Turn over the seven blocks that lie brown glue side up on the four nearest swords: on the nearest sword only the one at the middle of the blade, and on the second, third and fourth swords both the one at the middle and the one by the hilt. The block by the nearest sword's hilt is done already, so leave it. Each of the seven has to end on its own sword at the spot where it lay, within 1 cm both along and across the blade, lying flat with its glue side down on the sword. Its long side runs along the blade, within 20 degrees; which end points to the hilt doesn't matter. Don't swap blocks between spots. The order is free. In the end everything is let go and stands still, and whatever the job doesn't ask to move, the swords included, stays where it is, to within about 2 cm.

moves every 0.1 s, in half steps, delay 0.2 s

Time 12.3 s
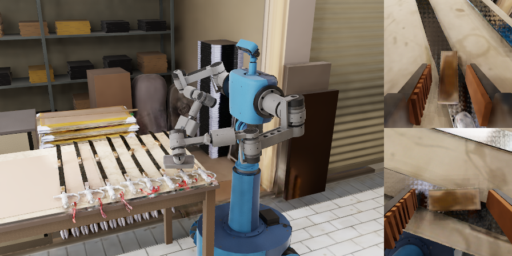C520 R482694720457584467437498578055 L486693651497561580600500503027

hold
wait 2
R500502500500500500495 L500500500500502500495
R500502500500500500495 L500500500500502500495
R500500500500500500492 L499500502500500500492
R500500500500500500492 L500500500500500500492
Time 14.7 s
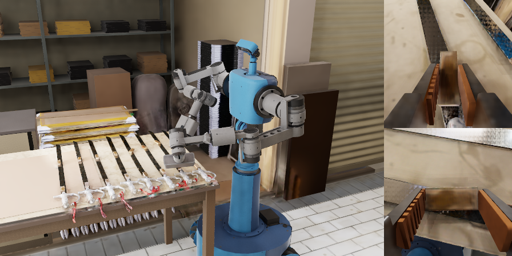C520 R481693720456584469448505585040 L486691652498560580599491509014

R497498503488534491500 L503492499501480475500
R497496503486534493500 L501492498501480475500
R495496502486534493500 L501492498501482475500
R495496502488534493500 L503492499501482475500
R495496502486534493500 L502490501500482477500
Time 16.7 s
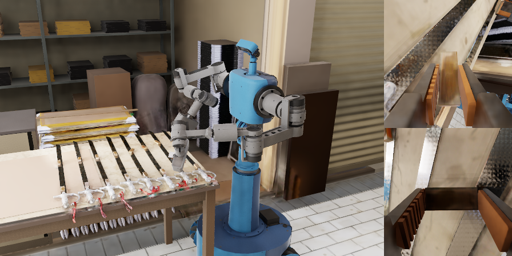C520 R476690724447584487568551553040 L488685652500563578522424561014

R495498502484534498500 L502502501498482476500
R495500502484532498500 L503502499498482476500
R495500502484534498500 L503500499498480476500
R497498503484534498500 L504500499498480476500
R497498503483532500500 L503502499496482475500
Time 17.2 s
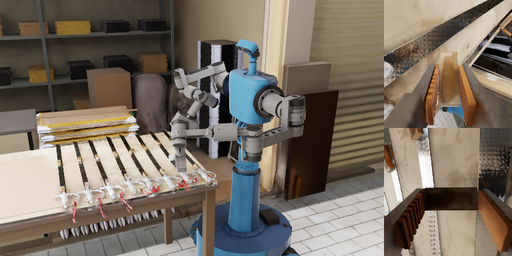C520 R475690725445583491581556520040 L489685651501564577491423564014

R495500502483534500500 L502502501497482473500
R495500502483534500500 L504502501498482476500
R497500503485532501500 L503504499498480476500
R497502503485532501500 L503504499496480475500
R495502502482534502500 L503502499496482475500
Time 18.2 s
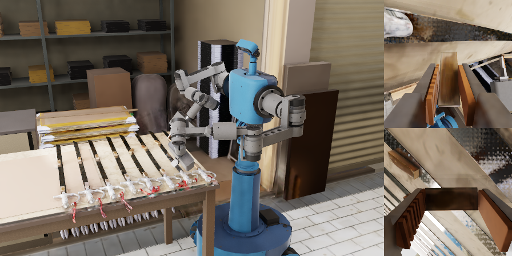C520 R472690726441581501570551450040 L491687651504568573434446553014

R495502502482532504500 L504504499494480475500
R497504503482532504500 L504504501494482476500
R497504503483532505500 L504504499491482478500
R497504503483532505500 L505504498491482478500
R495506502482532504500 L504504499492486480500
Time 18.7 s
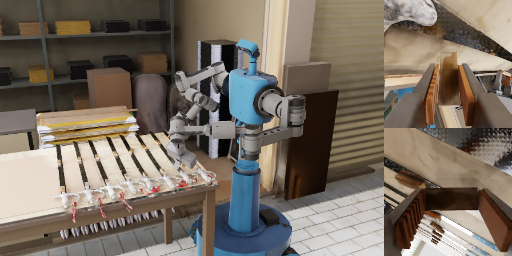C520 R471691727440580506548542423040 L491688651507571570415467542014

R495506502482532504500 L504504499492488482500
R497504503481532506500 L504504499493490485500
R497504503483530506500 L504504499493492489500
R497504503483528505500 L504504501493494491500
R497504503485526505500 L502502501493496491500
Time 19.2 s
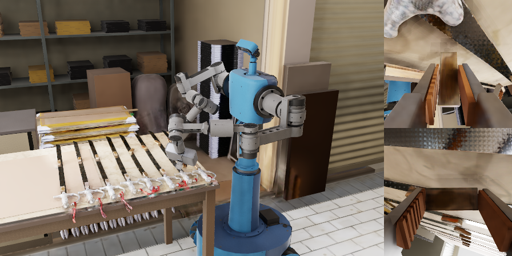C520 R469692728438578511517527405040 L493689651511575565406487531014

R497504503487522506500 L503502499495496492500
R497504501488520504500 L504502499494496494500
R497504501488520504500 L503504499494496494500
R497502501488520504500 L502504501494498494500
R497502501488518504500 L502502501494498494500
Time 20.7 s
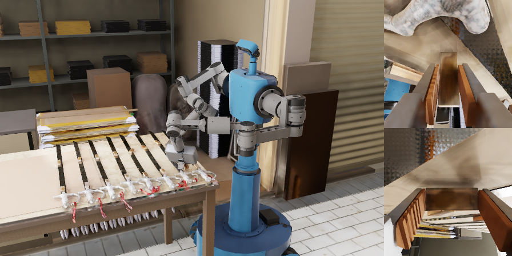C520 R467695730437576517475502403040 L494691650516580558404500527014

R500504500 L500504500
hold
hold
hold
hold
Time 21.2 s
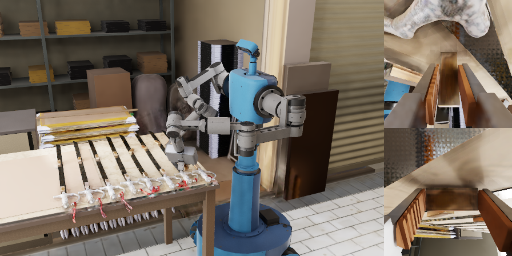C520 R467695730437575517475502403040 L494692650516580558404500527014

R500500500498500499514 L498500499500500500514
R500500500498500499513 L498500499500500500511
hold
hold
hold
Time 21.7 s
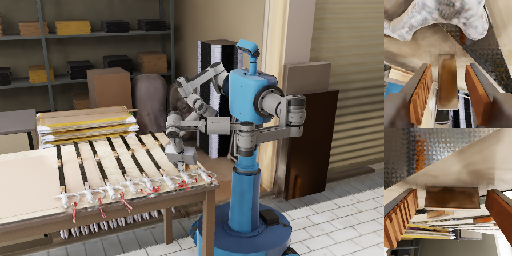C520 R467696730437576517475501403054 L494692650516580558404500527026

hold
R500496500499502496500 L502502501484500503500
R500492500497500490500 L501502503469500508500
R498492499495500483500 L499500502464502512500
R497496501494500476500 L500500500464502512500
R497498501491500471500 L499500502464502510500
R495498502491502467500 L500500500464500510500
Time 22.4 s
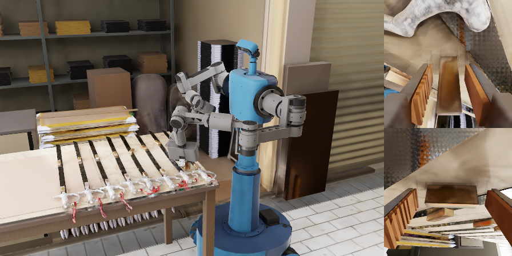C520 R468695729445582515475502403054 L495693651512591539404501527025

R495498502491502467500 L501500503464502512500
R495498502489502466500 L501500503464502512500
R497498501490502464500 L501498504464502510500
R496498501491502467500 L499498504465502509500
R496498501491500467500 L501500504467502509500
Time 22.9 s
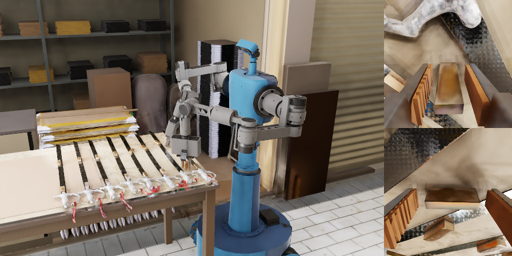C520 R468695730474596508475501403054 L494693651501600506404500527025

R497498501489500466500 L501500503469502510500
R497498501489502466500 L501500503471500509500
R497500501491502465500 L501500504471500509500
R500500500491502465500 L502500505469502508500
R503498499489502466500 L502498505469502508500
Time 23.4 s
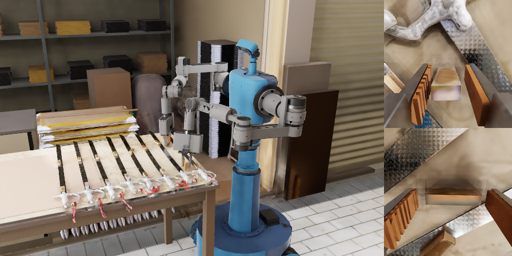C520 R467695730505600499475500403054 L494692652492597476404499527025

R501498498491502467500 L501498504471500509500
R498498499493502468500 L501500503471500509500
R503500499494502476500 L502500505472500507500
R503502497494502483500 L502498505472500507500
R503502499496500488500 L501500504476500506500
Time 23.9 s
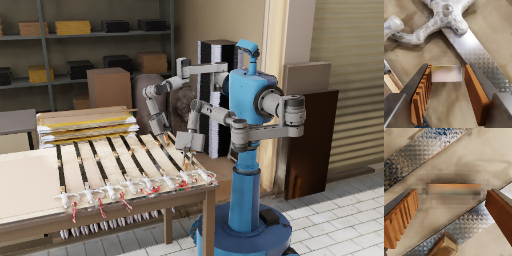C520 R466694730534594490474500403054 L494692652485586451404499528025

R503504497 L501502504481500506500
R503504497 L501502503489500502500
R500504500 L501504503
R500504500 L502504501497500501500
R500504500 L502504501
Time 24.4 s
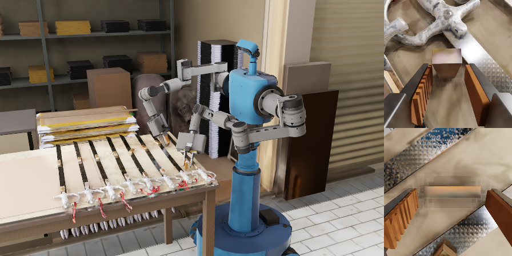C520 R466695730541591488474499404054 L494692653482576437404500527025

hold
hold
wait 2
R500500500500500500495 L500500500500500500495
R500500500500498500495 L500500500500500500495
R500500500500500500492 L500500500500500500492
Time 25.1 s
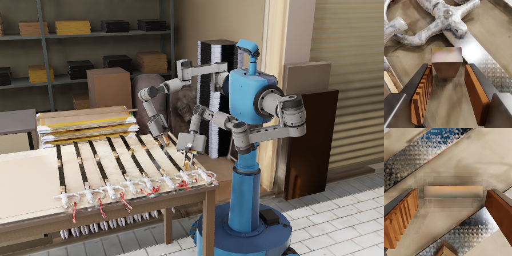C520 R466696730541591488474499404051 L495693653481575437404499528022

R501500498500500500492 L500500500500500500492
R500500500500500500492 L500500500500500500492
R500500500500500500492 L500500500500500500493
R500500500500500500492 L500500500500500500494
R500500500500500500492 L500500500500500500495
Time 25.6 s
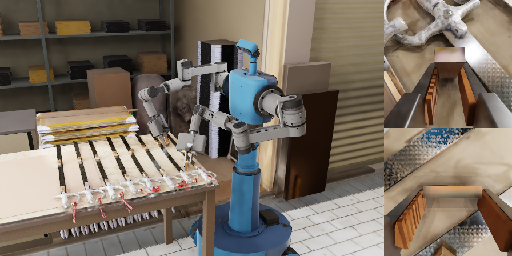C520 R466696730541591488474499403041 L495693653481575437404499528015

R500500500500500500495 L500500500500500500495
R500500500500500500506 L500500500500500500506
R503492499500496506500 L498492499508500496500
R506486496500494513500 L496486499513498494500
R508488496499490521500 L492486497520494492500
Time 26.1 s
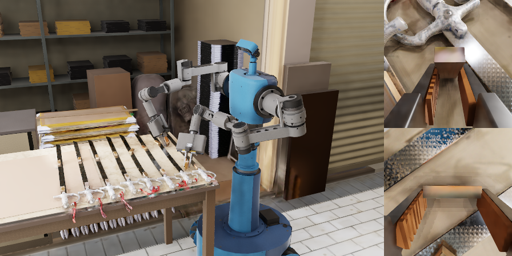C520 R467696730540591489475499403040 L495693654482576438404500528015

R510490495499486527500 L492490497528492489500
R513492494497484531500 L491490497531490490500
R513494492497484533500 L491492497533490491500
R513496492498484535500 L491492497535488491500
R513496492498482535500 L491494497534486493500
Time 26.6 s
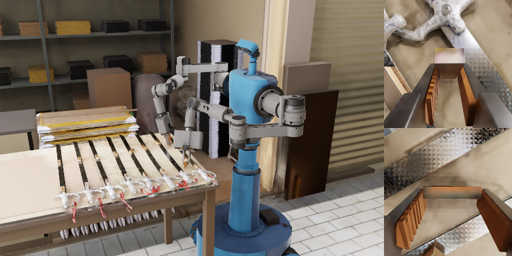C520 R470693728520598491487494401040 L493690654492589456403503522015

R513496492498482533500 L491494497534486495500
R514496490498484533500 L491494497535486498500
R514496490498482533500 L491498497534484500500
R516496491498482533500 L491500497534484500500
R510498495499490519500 L494500498520490499500
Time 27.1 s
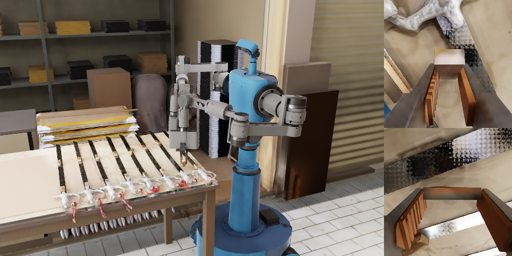C520 R474692725489599490505491401040 L491689653501599486401502511015

R508498495498490516500 L494500498517490500500
R512498491497488525500 L494502500525486503500
R511500493499490519500 L493502495521488501500
R510500495500492517500 L494502498521488501500
R508502495499490521500 L494502500525486503500
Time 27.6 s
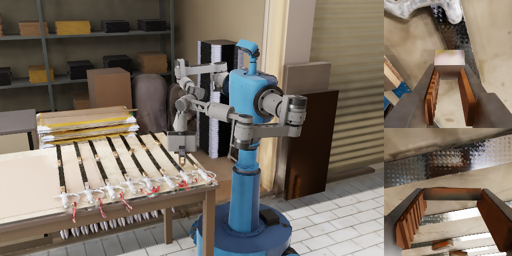C520 R477691724469594486518492402040 L489689653500600509400500500015

R511502493499492515500 L495502496518488502500
R508502495500494513500 L494504498520488503500
R508502496498492516500 L494504500526484505500
R507502498498494510500 L495502496516488502500
R505502498500496506500 L497502497514492503500
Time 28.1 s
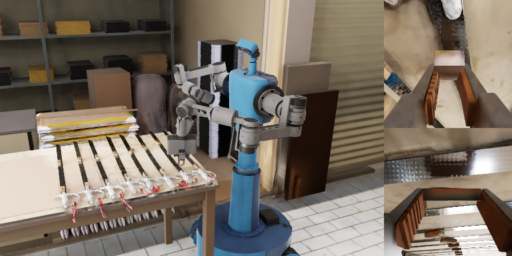C520 R479692722455587483527495404040 L487690653494595531401499486015

R506502496501496509500 L496504501518488504500
R506502496500496511500 L495504496516488504500
R505502498499496508500 L496504499514490503500
R505502498500496506500 L496504499514490503500
R505502498500496506500 L496502499512490502500
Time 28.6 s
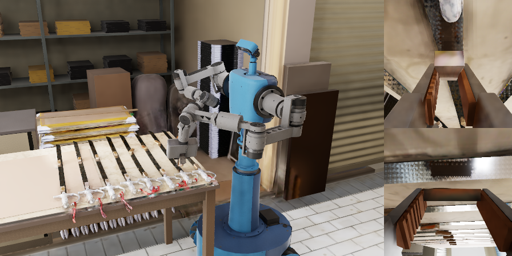C520 R480692721449584481530497405040 L486691653488590542403498477015

R505502498500496506500 L496502499512492502500
R503502499500496506500 L496504499512492502500
R503502499500496506500 L497504497511492504500
R505502498500496506500 L497504497509492503500
R505502498 L498504499508492501500
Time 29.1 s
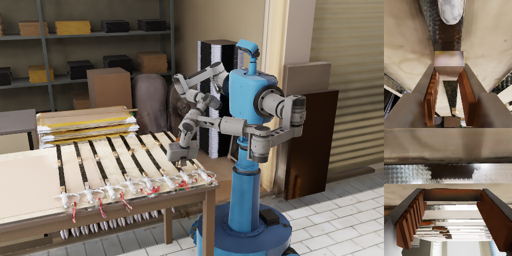C520 R481692721445581479534498406040 L485691653483585550405499470015

R503504499499498504500 L498504499506494502500
hold
R500504500 L501504498
R500504500 L500504500
R500506500 L500506500
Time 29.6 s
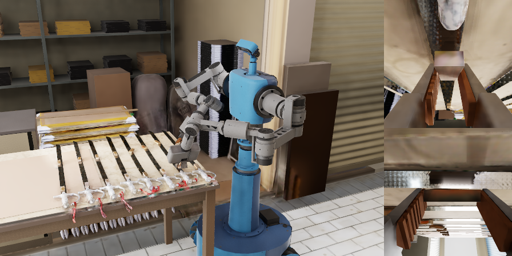C520 R482693720443579477536499407040 L485692653479582554406499466015

hold
R500502500
R500504500 L500504500
hold
hold
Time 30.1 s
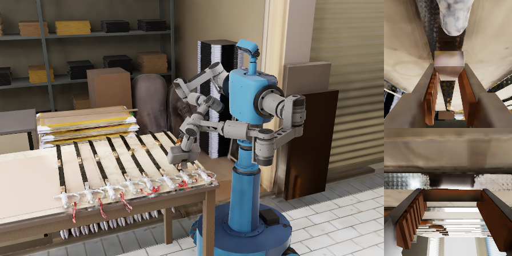C520 R482694720443578477536499407040 L485693653479582554406499465015

hold
hold
R500500500500500500521 L500498500502500501540
R500500500500500500521 L500500500502500501540
R500500500500500500507 L498500499501500498519
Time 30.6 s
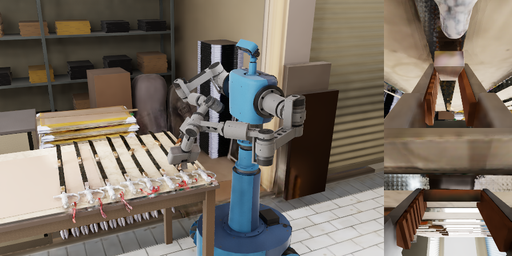C520 R482694720442578477536499407047 L485693653479581554406499465026

hold
hold
hold
hold
R500490500502498501500 L500494500499502502500
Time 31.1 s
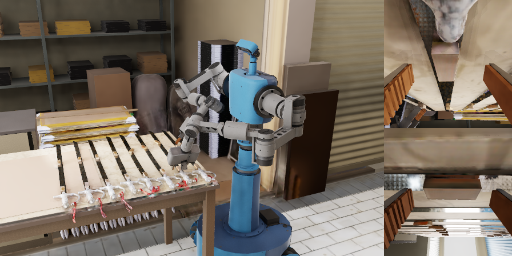C520 R482694720442578477536499407061 L485694652479581554406500465056

R499480502504496501500 L500488500
R495480502509488503500 L498486499496504501500
R492486504513482505500 L496488499493508502500
R490490505515476505500 L494490498492512504500
R487492506519472505500 L494494498492514504500
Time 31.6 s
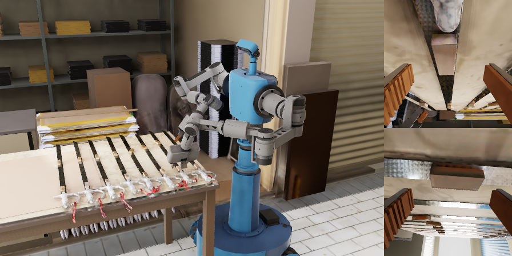C520 R481691721443579477542505409061 L485691652480582553405498468056

R487492508521472506500 L492496497490516505500
R487492508519472507500 L492496497487518506500
R487494508519470507500 L492496497485518505500
R487494508519470507500 L492498497485518505500
R489494507519472507500 L490498498487520506500
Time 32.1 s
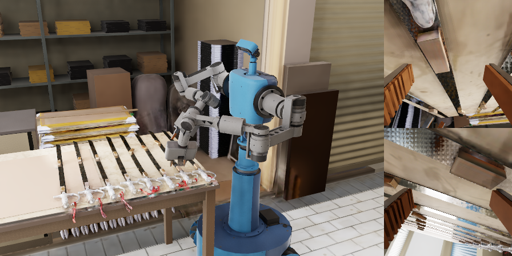C520 R478689723445580476566525429061 L483690651484587547402490484056

R489494507521472508500 L490498498487520506500
R487494506521470508500 L492498497487518506500
R487496506519470505500 L492498497485518505500
R487496508519470507500 L491500497485520505500
R487496508519470507500 L490500498487520506500
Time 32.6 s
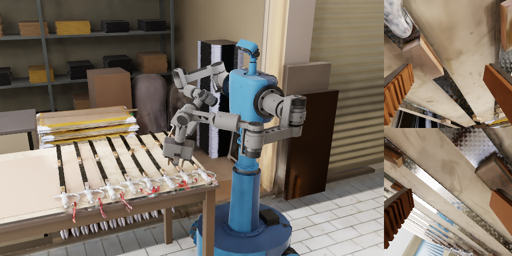C520 R475688724446581476581541457061 L481690650486592538401484504056

R488498509519472507500 L492500497487518506500
R487500508519472507500 L492500497487518506500
R487502506517470506500 L491500497485520505500
R489500507517470506500 L491500497485520505500
R488500509519470507500 L492500499487518506500
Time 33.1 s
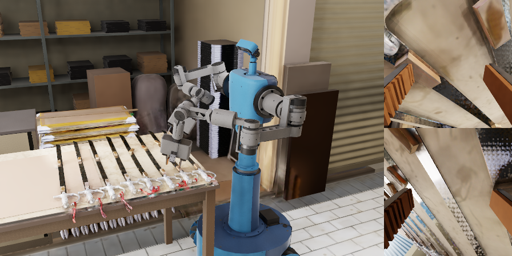C520 R472688726448582475585551487061 L478690649487595529405480522056

R487502508519470507500 L492500497487518506500
R487502506519470507500 L491500497485520505500
R487502506518470509500 L491500497485520505500
R487502508516470508500 L492500497487518506500
R488502509517470506500 L492500497487518506500
